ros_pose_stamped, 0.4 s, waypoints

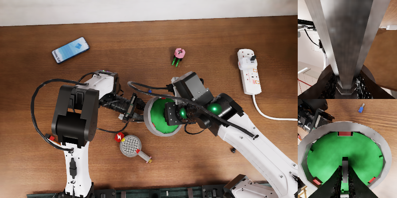R 249 -36 187, 21 44 -87, 17 -90 -41, 8. L 271 16 102, -37 -91 -17, 93 -38 0, 30. Camera 33 24 906, 35 0 -94, -4 -100 -1
right_pose: {position: {x: 0.2489, y: -0.0361, z: 0.1870}, orientation: {x: -0.966, y: -0.060, z: -0.122, w: 0.219}}
right_gripper: {position: 0.0077}
left_pose: {position: {x: 0.2707, y: 0.0164, z: 0.1018}, orientation: {x: 0.634, y: 0.427, z: -0.536, w: 0.359}}
left_gripper: {position: 0.0300}

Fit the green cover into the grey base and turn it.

right_pose: {position: {x: 0.2505, y: -0.0317, z: 0.1868}, orientation: {x: -0.965, y: -0.069, z: -0.118, w: 0.224}}
right_gripper: {position: 0.0000}
left_pose: {position: {x: 0.2704, y: 0.0155, z: 0.1034}, orientation: {x: 0.632, y: 0.427, z: -0.536, w: 0.363}}
left_gripper: {position: 0.0156}
